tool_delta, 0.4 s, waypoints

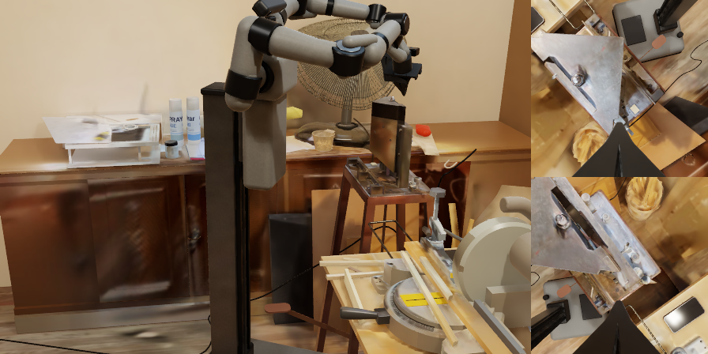R 432 427 1939, 21 89 41, 88 1 -48, 0. L 403 415 2106, -21 92 -33, -83 0 55, 0. Base. Camera 879, 0 34 94, 100 0 0

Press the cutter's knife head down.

R506493509499497501500 L494496505499500501500 B500500500
